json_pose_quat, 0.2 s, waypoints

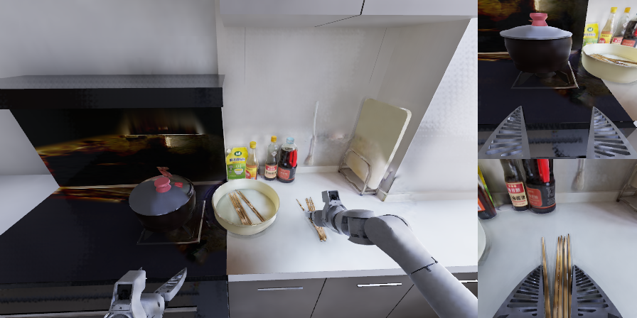R 660 -300 19, 77 0 -64, 0 -100 0, 53. L 378 250 67, 87 0 -50, 0 -100 0, 119. Base. Camera 48 26 642, 87 0 -50, -1 -100 0
{"right": {"position": [0.660, -0.300, 0.019], "rotation": [0.001, -0.907, 0.001, -0.422], "gripper": 0.053}, "left": {"position": [0.378, 0.250, 0.067], "rotation": [0.002, -0.865, 0.000, -0.501], "gripper": 0.119}, "base": [0.000, 0.000, 0.000]}

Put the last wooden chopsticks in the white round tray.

{"right": {"position": [0.660, -0.301, 0.017], "rotation": [0.001, -0.906, -0.001, -0.424], "gripper": 0.028}, "left": {"position": [0.378, 0.251, 0.066], "rotation": [0.002, -0.866, 0.000, -0.500]}}
